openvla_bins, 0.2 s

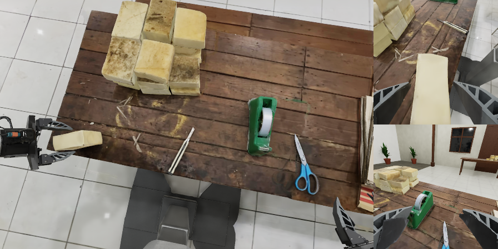R 388 175 483, -21 -86 47, 97 -23 3, 79. L -358 50 639, 66 3 75, 22 95 -22, 66. Camera 763, 0 -22 -98

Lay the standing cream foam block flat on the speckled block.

128 128 128 128 128 128 255 128 127 127 128 128 128 76
